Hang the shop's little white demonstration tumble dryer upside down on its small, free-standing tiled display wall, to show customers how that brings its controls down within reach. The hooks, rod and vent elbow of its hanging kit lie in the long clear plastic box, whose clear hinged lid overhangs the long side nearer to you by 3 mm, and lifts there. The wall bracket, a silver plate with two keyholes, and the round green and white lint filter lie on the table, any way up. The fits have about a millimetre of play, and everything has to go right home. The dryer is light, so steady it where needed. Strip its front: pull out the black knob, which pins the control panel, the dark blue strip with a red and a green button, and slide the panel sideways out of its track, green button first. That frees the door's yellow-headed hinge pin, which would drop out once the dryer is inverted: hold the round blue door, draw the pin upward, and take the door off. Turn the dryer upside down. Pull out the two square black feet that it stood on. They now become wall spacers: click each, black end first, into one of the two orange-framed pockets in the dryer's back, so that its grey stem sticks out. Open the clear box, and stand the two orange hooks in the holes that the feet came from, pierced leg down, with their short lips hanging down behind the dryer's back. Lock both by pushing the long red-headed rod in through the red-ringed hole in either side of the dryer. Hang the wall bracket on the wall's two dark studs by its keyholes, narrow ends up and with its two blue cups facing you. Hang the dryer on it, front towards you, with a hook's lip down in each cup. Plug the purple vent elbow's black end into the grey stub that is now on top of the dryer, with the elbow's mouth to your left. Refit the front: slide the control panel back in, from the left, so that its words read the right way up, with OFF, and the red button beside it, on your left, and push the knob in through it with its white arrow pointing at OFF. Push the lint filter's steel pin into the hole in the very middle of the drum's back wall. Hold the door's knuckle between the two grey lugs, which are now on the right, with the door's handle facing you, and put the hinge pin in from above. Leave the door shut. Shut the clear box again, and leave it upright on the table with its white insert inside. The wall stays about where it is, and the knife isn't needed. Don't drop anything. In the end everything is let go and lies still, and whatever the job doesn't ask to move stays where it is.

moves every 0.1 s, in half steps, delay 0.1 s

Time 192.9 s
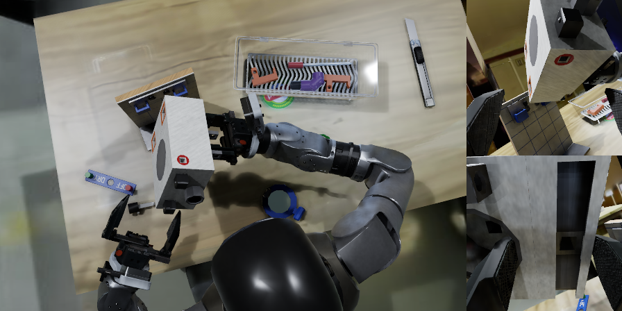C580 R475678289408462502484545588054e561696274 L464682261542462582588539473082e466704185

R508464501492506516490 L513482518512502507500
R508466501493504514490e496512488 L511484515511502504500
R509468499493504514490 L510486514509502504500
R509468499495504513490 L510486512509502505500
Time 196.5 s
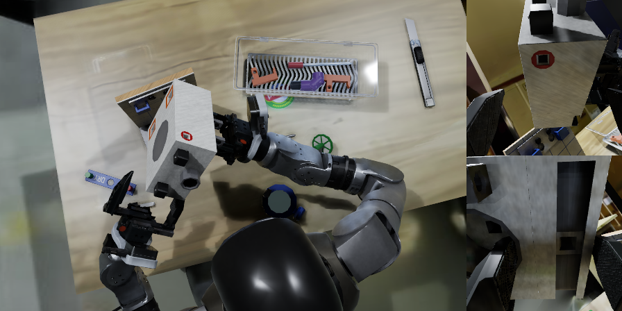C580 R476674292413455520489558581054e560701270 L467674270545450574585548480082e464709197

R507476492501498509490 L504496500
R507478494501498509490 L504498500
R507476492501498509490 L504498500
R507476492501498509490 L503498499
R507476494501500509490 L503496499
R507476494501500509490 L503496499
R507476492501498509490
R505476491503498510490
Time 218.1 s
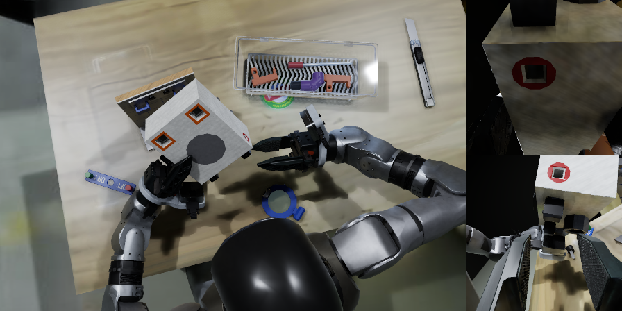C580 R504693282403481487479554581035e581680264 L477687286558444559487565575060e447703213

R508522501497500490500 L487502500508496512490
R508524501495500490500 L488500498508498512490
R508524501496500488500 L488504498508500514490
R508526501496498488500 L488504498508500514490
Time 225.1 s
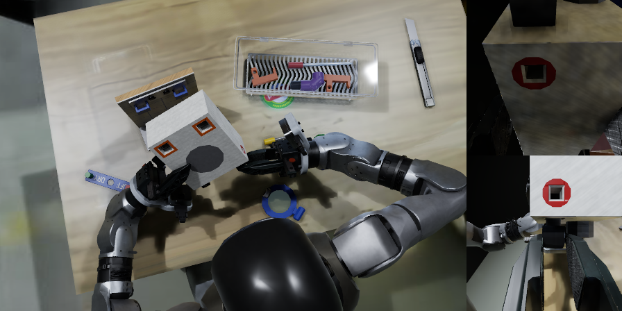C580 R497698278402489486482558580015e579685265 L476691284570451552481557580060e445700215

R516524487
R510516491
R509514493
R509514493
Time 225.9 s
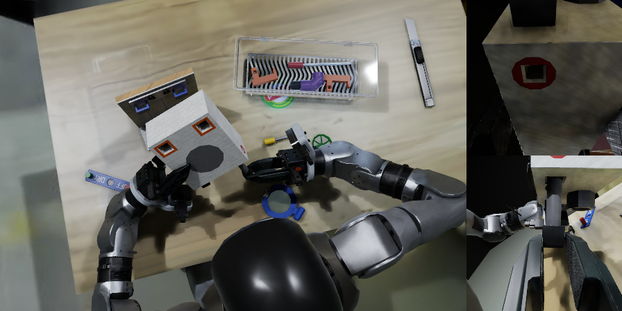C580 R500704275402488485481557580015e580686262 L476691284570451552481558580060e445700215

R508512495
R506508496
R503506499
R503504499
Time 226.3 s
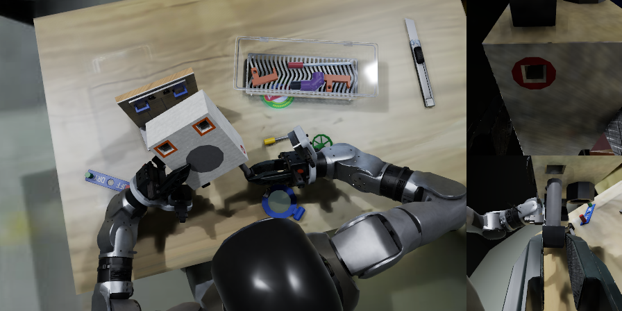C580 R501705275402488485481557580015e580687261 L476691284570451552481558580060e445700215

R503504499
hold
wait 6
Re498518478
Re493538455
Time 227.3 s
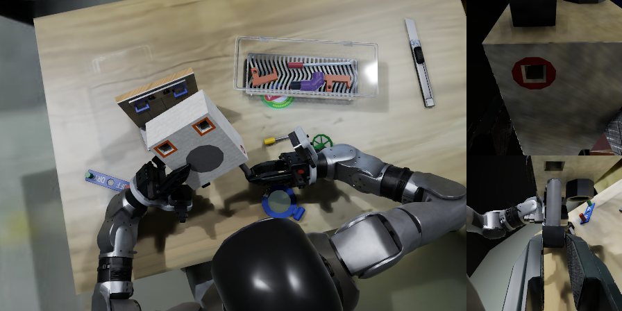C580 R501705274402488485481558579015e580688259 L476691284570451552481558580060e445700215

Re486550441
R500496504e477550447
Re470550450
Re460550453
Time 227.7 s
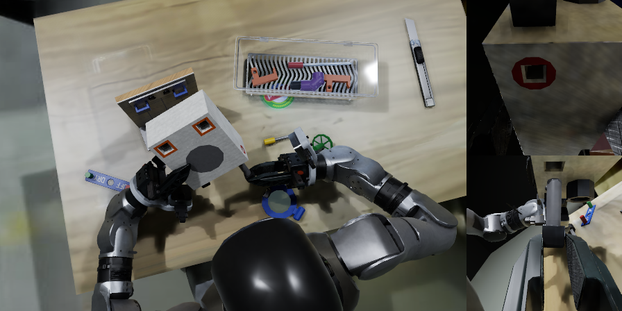C580 R501705274402486486481558579015e576696250 L476691284570451552481558580060e445700215

Re453548459
R503502499e448544463
R503502497e441540469
Re436536476
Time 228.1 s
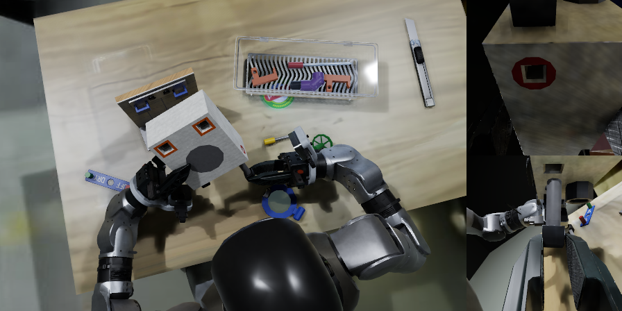C580 R501705275402487486481557580015e568704243 L476691284570451552481558580060e445700215

hold
hold
R500500496
R495496496
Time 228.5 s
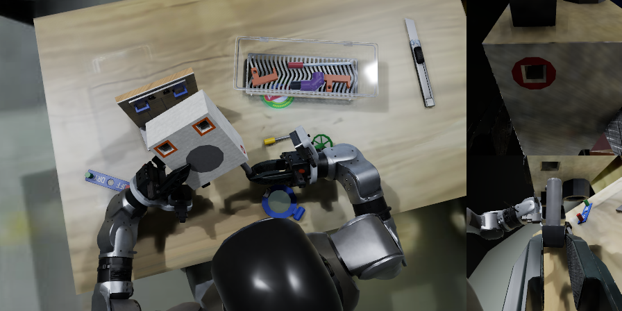C580 R502706275402489486483558580015e561708240 L476691284570451552481558580060e445700215

R497496497
R497496497
R497496497
R497496497
R497496497
R497496497
R497496497
R497496497
R497496497
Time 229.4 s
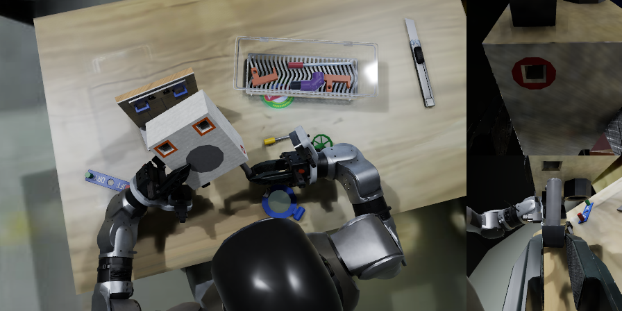C580 R501706275402489486482557580015e562708240 L476691284570451552481558580060e445700215

R499498497
R498498499
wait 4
R523508496498504493490
R545516493499508485490
R570508503502514473490
R575496515504516465490
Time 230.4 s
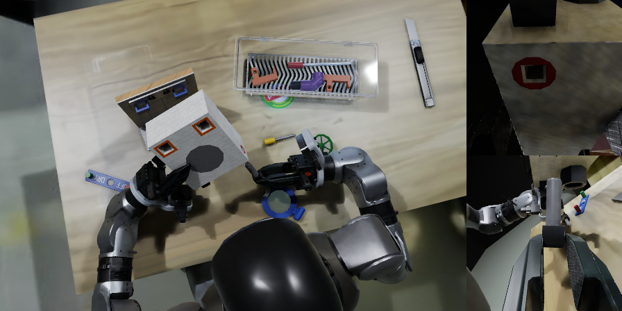C580 R506708274401496489488560579015e565706238 L476691284570451552481557580060e445700215

R581490522506518462490e563450492
R583492523504518461490e560446493
R560492516503514474490
R559494518505514476490
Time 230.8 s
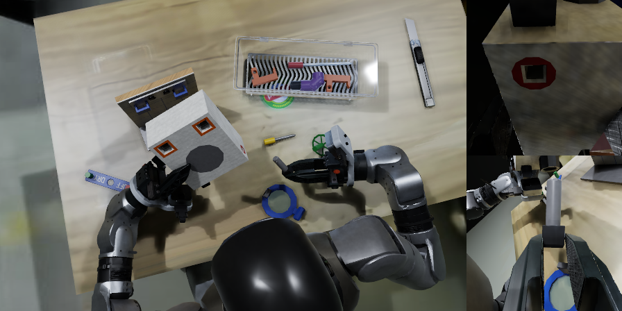C580 R520707277402518497508558581015e574698236 L476691284570451552481557580060e445700215

R570500518506514472490
R569502515504512472490
R574504519506512472490
R581508522505514470490
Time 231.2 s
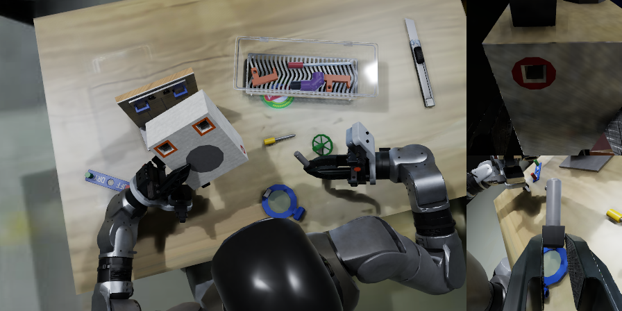C580 R530707279405532504521554581015e579692234 L476691284570451552481557580060e445700215

R581510522507514469490e529446490
R584512521507514469490e525446490
R584510521509512469490
R585510523511512472490
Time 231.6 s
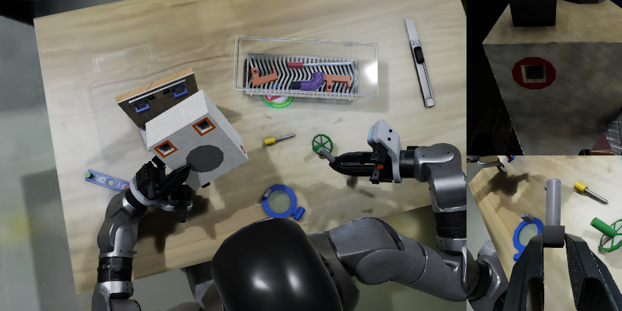C580 R542709281412547510535548581015e583684233 L476691284570451552481557580060e445700215

R590516521510512467490
R596520519508514467490e512458496
R598520517507514464490e512456496
R597520519508514467490
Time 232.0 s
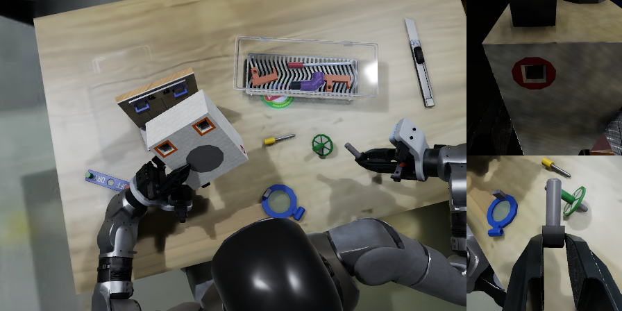C580 R556713283422561516547538580015e585679232 L476691284570451552481557580060e445700215

R593520520510514467490
R599522516506514466490
R573514510503510474490e507474505
R573514510503510474490e508472507
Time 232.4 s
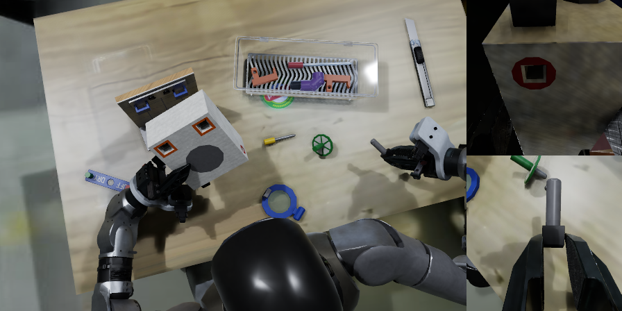C580 R570717286434572523557527577015e586676232 L476691284570451552481557580060e445700215

R577518512504512472490
R589522514505514470490
R596528510502516467490
R596528510502516467490
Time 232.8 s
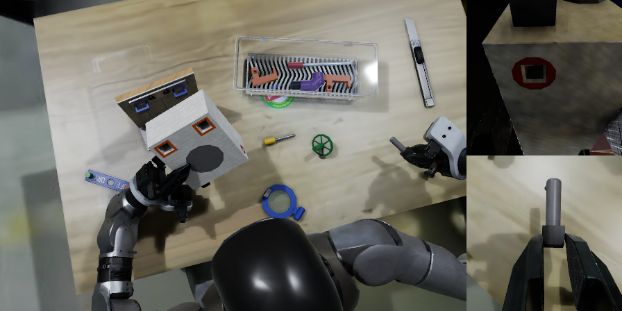C580 R581721287446580527564518574015e587673234 L476691284570451552481557580060e445700215

R589524508501516468490
R566514506501510475490
R554514503500508478490
R547518505501508481490
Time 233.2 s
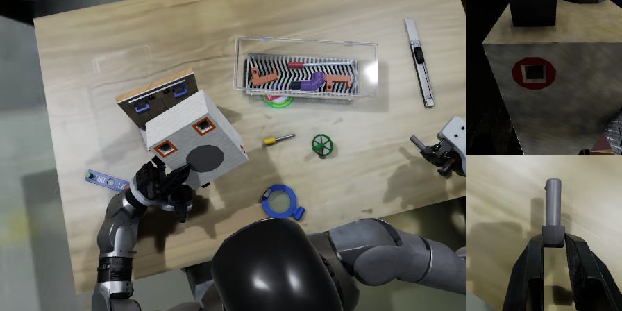C580 R592726288459586531571509570015e587674236 L476691284570451552481557580060e445700215

R545518504500508483490
R540516500499508485490e502494511
R534508500499506487490
R523506500499504491490
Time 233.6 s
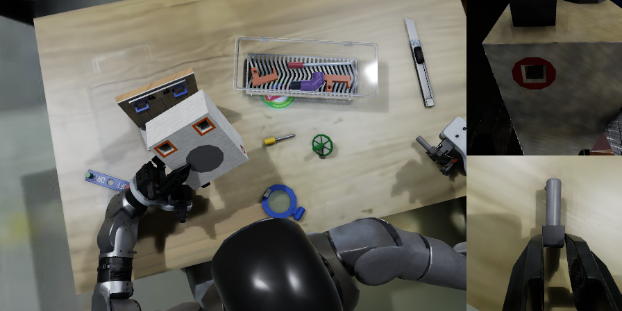C580 R597730289466589531573504568015e587675238 L476691284570451552481557580060e445700215

R517506500502504494490
R515508501
R515508501
R517508500
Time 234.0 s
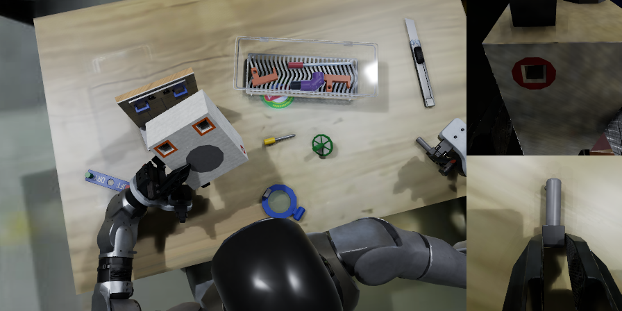C580 R597732289467589531574503567015e587676239 L476691284570451552481557580060e445700215

R518508498
R519508494498504495490
R519508494498504495490
R517506494496506494490
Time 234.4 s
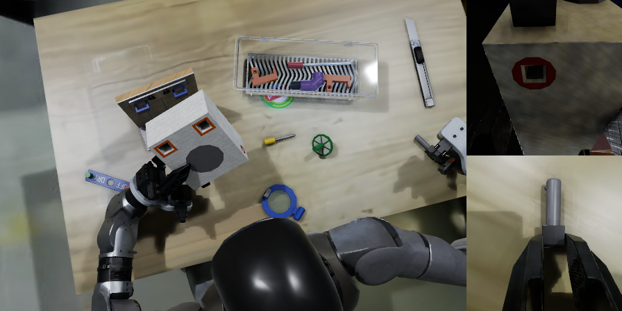C580 R597732290466588533573503568015e587677240 L476691284570451552481557580060e445700215

R517504494496506492490
R517504494496506492490
R517504494498506493490
R518504492498506493490
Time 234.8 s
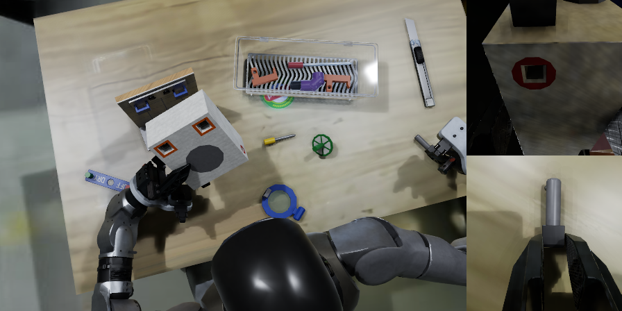C580 R597732290466588532573503569015e587677240 L476691284570451552481557580060e445700215

R518504492498506493490
R518506492498506495490
R518506492496506494490
R518506492496506494490
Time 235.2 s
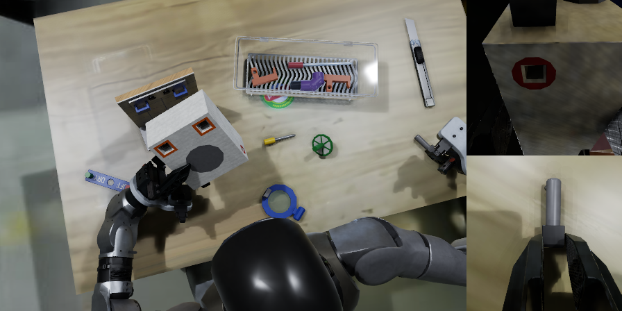C580 R597732290466588532573502569015e587677240 L476691284570451552481557580060e445700215

R518506492498506495490
R517504494498506493490
R517504494498506493490
R518506492496506494490
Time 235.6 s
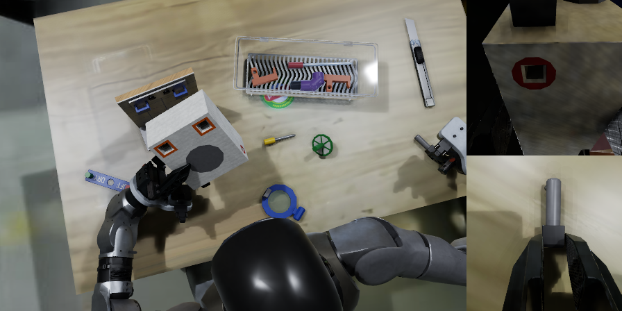C580 R597732290466588533572502569015e587677240 L476691284570451552481557580060e445700215

R518506492496506494490
R518506492496506494514
R517504494498506493514
R516504491498506495511
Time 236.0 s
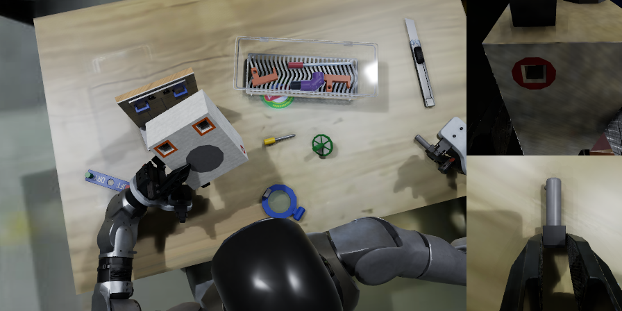C580 R597733291467588533573501568021e587677240 L476691284570451552481557580060e445700215

R513504488495504496500
R511504487494504498500
R512504485494504498500
R512504485494504498500
R511504487494504498500
R512506485494504498500
R512506485494504498500
R512504485495504496500
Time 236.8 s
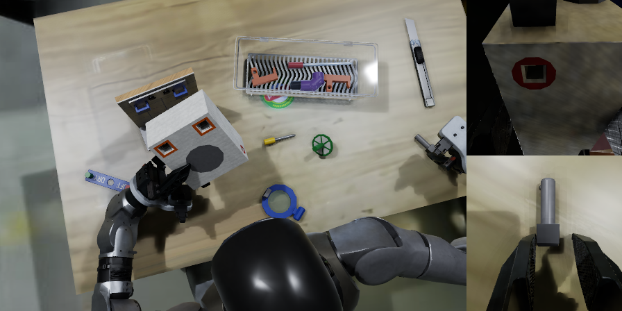C580 R598733291468588534574500568027e587677240 L476691284570451552481557580060e445700215

R512506485495504496500
R512504485494504498500
R512504485494504498500
R512506485494504498500
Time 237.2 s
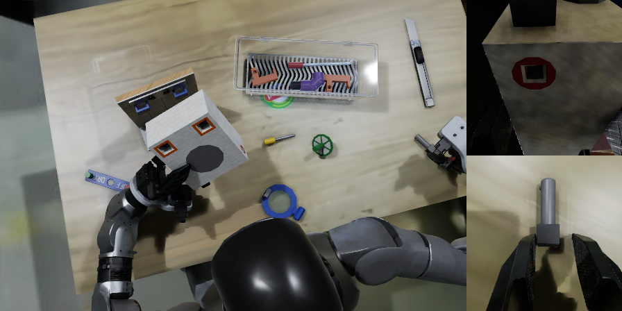C580 R598733291468588534573500568027e587677240 L476691284570451552481557580060e445700215

R512506485494504498500
R512506485494504498500
R512506485494504498500
R514504486495504496500
R514504486495504496500
R515496482495504496500
R518486481494504498500
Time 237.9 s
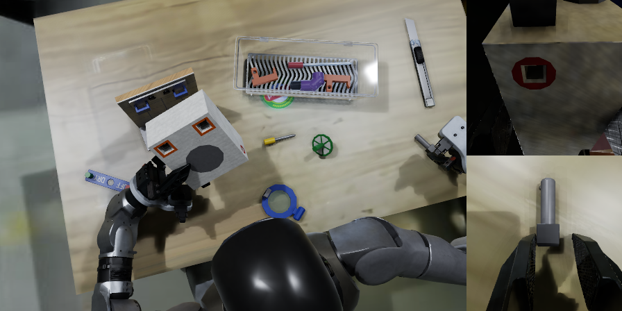C580 R598733291468588534573500568027e587677240 L476691284570451552481557580060e445700215

R520476480494506498500
R523466485498506495500
R530444500501504492500
R532428512503504493500
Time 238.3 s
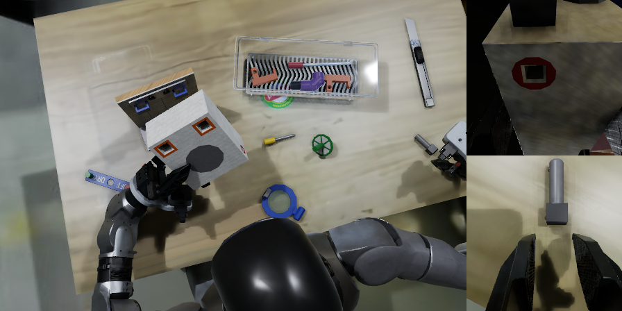C580 R599730287469590530574503567028e587674239 L476691284570451552481557580060e445700215

R535446543497506484500
R532470568493508478500
R531490571491510478500
R518500549480508473500
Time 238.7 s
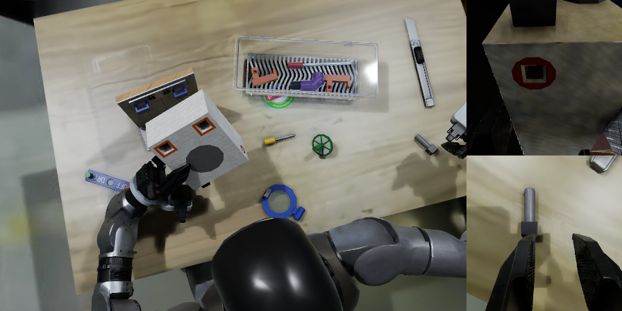C580 R601723296474592529574499568028e588669245 L476691284570451552481557580060e445700215

R505504532471508470500
R484506509463504469500
R474504495466502472500
R481502487475502480500
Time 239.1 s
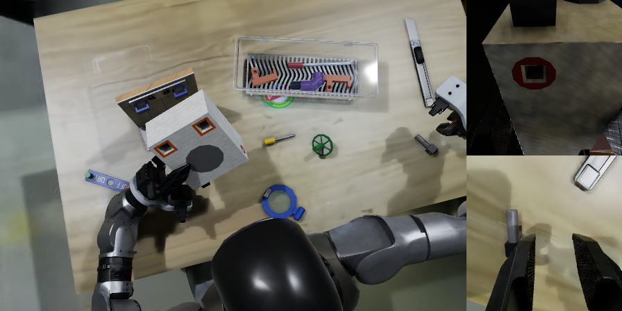C580 R599724301489599512574500567028e587667256 L476691284570451552481557580060e445700215

R486498486484504485500
R487496489490504488500
R487494489492502488500
R492494493493502489500
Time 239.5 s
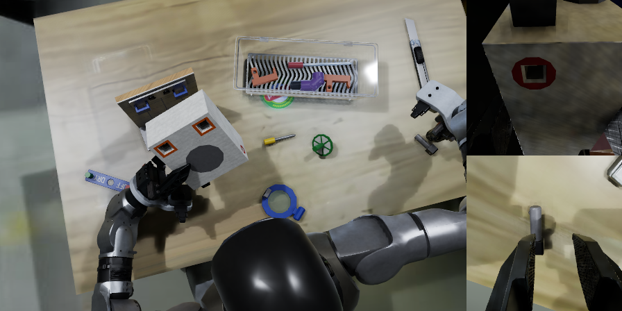C580 R595725298496600500574503567028e586664258 L476691284570451552481557580060e445700215

R495492496497502490500
R498492499499502491500
R497492501498502493500
R499492502498502493500
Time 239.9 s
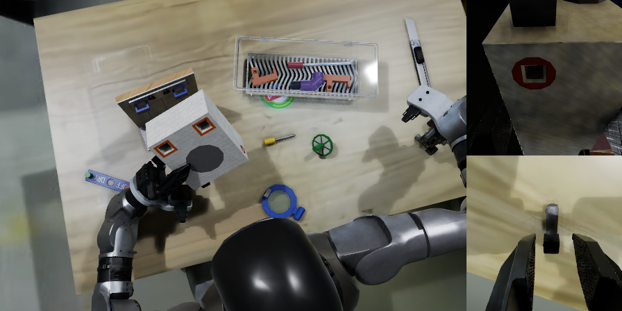C580 R592725295500600495574503567028e586663258 L476691284570451552481557580060e445700215

R499492502498502493500
R501494503500502494500
R504492506502502494500
R507492509504502495500
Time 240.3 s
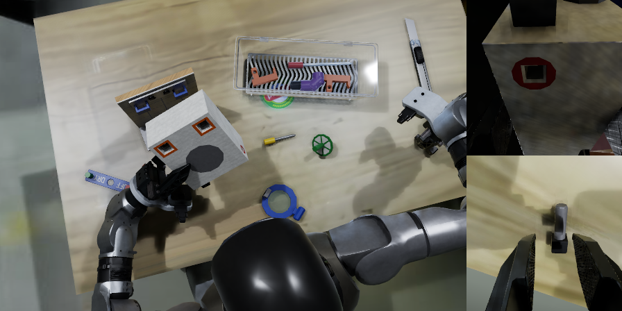C580 R591726294501600492574504567028e586663258 L476691284570451552481557580060e445700215

R507492511504502495500
R508492512504502495500
R508490512
R509490510
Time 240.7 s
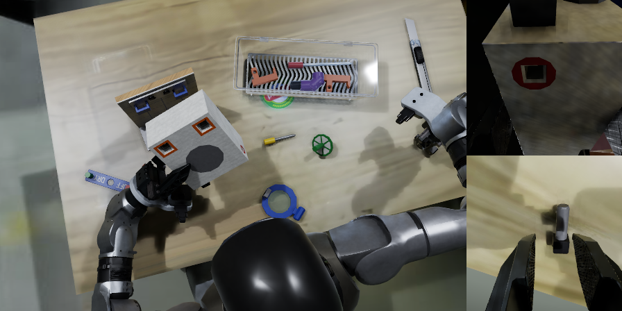C580 R591726294502600492574504567028e586663259 L476691284570451552481557580060e445700215

R508490512504500495500
R508490512506500496500
R508492512506502496500
R508492512505502498500
R509492510
R509492510
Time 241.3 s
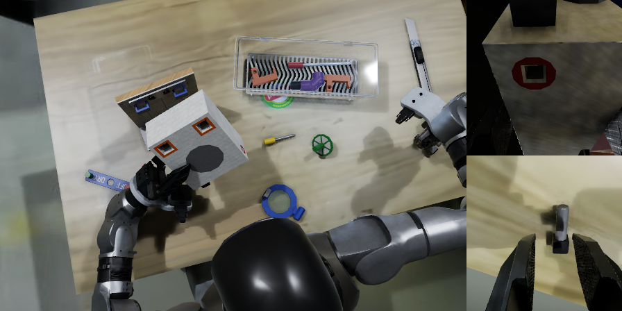C580 R591726294502600492574504567028e586663259 L476691284570451552481557580060e445700215

R509492510504502495500
R509492510504502495500
R509492510504502495500
R509492510
R509490510
R508490512
R508490512
R508492512505502498500
R508492512
R508492512505500498500
R510492512506502496500
R510492512504502495500
R509492510504502495500
R510492508
R509490510505502498500
R508490512505502498500
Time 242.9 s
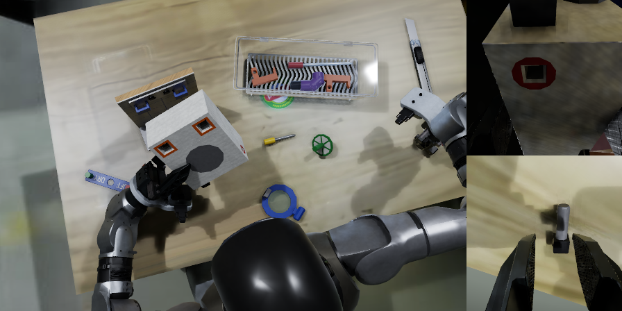C580 R591726294503600492574504567028e586663259 L476691284570451552481557580060e445700215

R509492510505502498500
R509492510503502497500
R509492510504502495500
R509492510504502495500
